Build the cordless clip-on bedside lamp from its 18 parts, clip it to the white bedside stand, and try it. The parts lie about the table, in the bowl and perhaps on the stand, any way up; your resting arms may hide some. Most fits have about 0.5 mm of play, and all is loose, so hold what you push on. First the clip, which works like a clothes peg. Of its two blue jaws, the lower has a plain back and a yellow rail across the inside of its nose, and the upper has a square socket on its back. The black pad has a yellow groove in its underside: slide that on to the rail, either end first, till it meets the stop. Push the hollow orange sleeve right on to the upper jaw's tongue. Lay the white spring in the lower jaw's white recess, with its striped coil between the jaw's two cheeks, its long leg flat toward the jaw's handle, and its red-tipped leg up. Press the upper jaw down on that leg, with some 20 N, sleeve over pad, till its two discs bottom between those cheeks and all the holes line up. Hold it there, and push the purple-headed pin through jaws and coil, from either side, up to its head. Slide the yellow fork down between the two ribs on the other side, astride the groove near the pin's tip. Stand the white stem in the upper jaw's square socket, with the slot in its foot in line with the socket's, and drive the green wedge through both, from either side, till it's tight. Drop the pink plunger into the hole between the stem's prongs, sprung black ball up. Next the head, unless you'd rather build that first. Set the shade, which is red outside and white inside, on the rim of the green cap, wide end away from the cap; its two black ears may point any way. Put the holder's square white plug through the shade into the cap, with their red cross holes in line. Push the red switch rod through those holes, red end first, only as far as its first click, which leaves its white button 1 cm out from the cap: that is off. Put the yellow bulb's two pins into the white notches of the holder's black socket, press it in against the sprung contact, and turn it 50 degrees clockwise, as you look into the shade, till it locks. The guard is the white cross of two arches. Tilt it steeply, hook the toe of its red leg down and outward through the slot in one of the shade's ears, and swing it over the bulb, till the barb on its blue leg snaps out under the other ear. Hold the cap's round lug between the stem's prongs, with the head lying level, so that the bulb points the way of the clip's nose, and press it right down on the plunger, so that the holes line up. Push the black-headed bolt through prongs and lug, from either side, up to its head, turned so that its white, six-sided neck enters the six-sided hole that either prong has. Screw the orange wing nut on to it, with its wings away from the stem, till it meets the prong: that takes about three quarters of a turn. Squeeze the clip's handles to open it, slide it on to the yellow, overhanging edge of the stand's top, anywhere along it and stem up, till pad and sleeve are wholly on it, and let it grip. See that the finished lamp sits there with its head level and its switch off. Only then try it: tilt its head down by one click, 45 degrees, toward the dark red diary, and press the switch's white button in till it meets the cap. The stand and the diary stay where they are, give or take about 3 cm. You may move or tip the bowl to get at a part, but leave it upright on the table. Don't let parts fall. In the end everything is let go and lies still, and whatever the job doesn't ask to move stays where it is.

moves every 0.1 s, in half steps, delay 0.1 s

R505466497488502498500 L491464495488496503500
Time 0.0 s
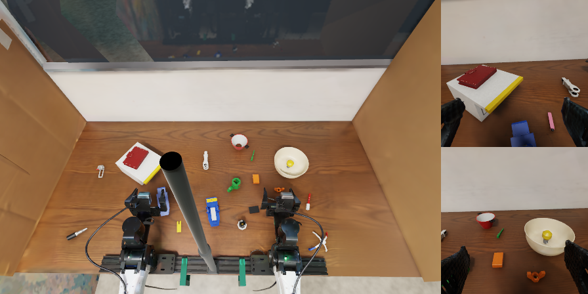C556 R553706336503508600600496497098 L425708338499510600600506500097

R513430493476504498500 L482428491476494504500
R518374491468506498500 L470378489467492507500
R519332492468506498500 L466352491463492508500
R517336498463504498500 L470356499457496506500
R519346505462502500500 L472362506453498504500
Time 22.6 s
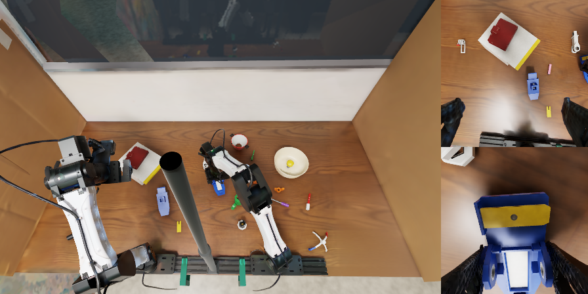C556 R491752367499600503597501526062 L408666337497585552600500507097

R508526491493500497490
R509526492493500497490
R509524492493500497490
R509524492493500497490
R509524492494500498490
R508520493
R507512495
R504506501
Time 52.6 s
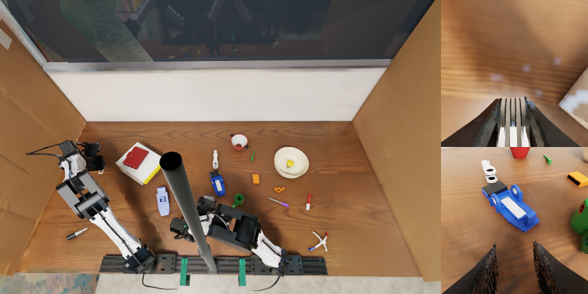C556 R486744338531545584595495468038 L353733385497587548599498510020

L635416470502492501490
L636428465499490502490
L635438462499488502490
L635446462499486502490
L636458458499486502490
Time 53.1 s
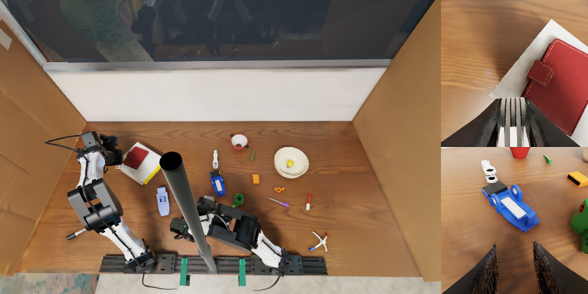C556 R486744338531545584595495468038 L383718382496587549599499510020

L635466457499484502490
L633476456499484502490
L630482456499482502490
L628492456497482503490
L625498456497480503490
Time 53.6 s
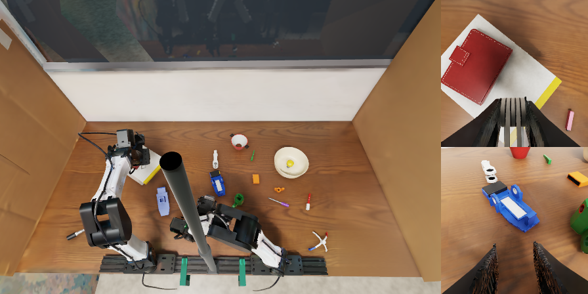C556 R486744338531545584595495468038 L416713377495587549599500511020

L622516460496480505490
L619530460495478506490
L621518471502478504490
L622506485509476502490
L618520487506476502490
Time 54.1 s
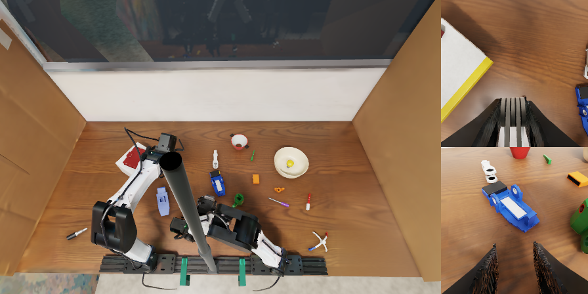C556 R486744338531545584595495468038 L448715372493587548599501513020

L618530487506476502490
L615542485506478502490
L615550485506478502490
L611558486506480502490
L608564490509480502490
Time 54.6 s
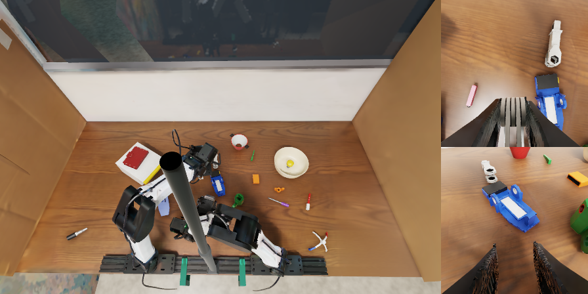C556 R486744338531545584595495468038 L477725368490587547598502517020

L590570490509482502490
L576572495509484502490
L543562501507486501490
L519552505507488501490
L499528507507490501490
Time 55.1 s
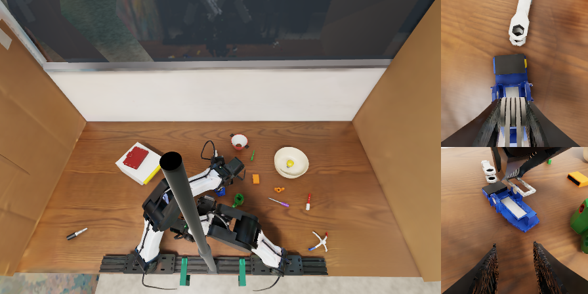C556 R486744338531545584595495468038 L494741366487587547597502523020

L491512505506494502490
L489504501505496504490
L488504498503498505490
L487504497503498505490
L487504497503498505490
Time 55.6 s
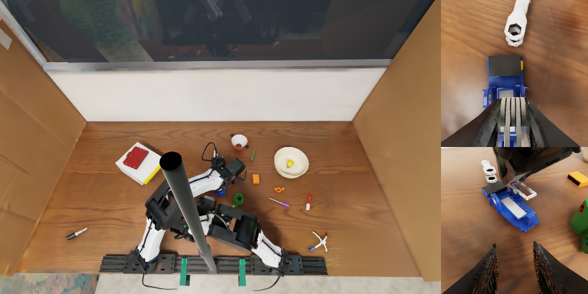C556 R486744338531545584595495468038 L494742367488586549597500525020

L488506496502498507490
L491504495
L494502498
L494504498
L495504496
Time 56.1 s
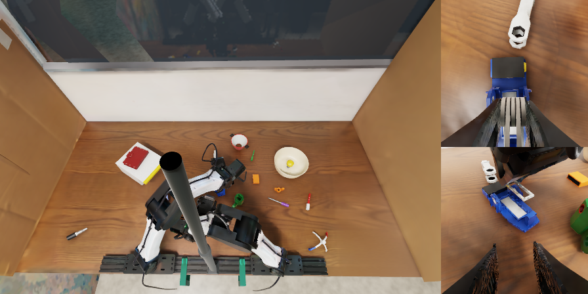C556 R486744338531545584595495468038 L493742367485585550597502525020

L497502497
hold
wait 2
L492512504498498496490
L488520508498494493490
L488522508498494493490
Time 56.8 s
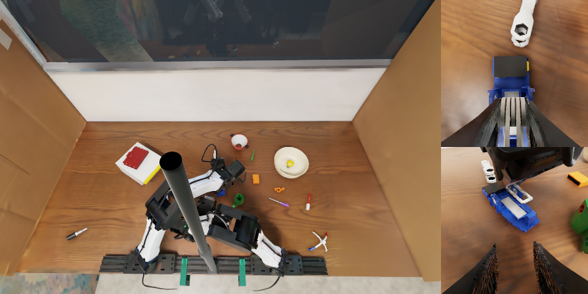C556 R486744338531545584595495468038 L492744366485586550597503525020

L492522509498496493490
L491524508498496493490
L491526508497496495490
L492522507497496495490
L496522505497498497490
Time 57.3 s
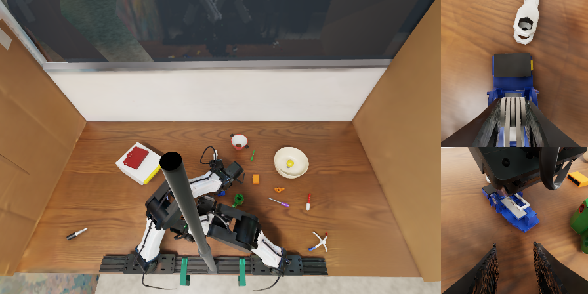C556 R486744338531545584595495468038 L492747366486586549596501527020

L500522503497500497490
L504522501498502499490
L502518501
L502512501
L500508503
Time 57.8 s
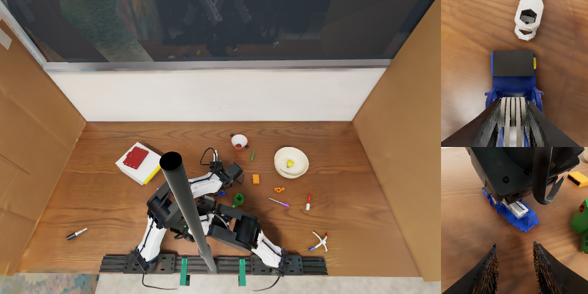C556 R486744338531545584595495468038 L491749366485586549596501527020

L502506504
L501506506
L501508506
L500506503
L502504501
L500502500
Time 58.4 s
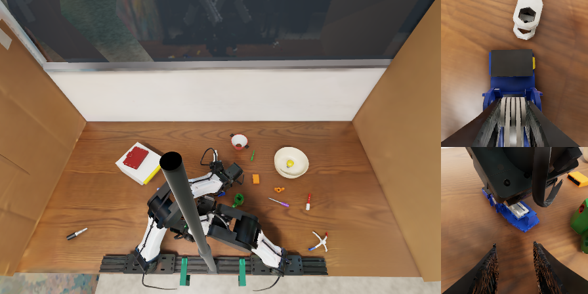C556 R486744338531545584595495468038 L492750366486586549596501526020

hold
hold
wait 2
L492490507500496497490
L486478512500492497490
L490482510500494497490
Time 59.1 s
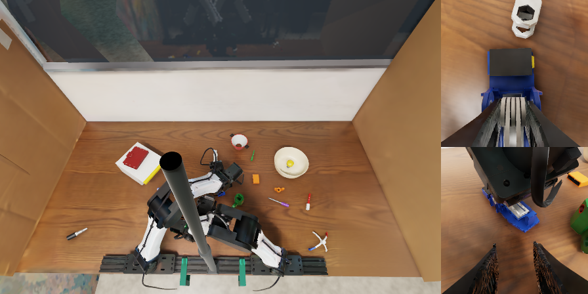C556 R486744338531545584595495468038 L491750367486587548596501527020

L501486506503498497490
L510490503
L512496502504502498490
L511498499
L507498498
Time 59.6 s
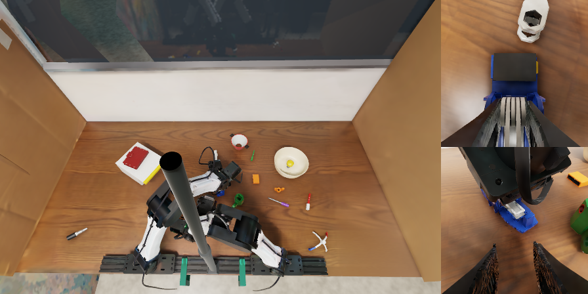C556 R486744338531545584595495468038 L490750368486586548596500527020

L503500497
L503500497
L503498497
L504498498
hold
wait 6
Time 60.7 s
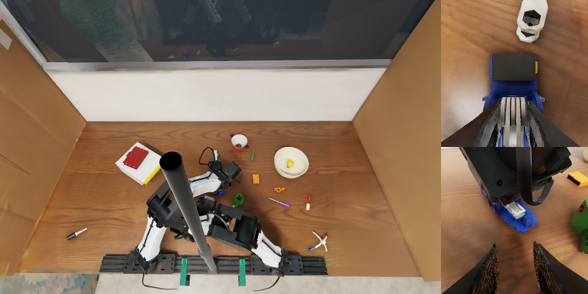C556 R486744338531545584595495468038 L491750367486586549596500527020

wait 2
L496488502500498497490
L492476504498496496490
L496482502
L503486503501500496490
L507490503
L507496503503502497490
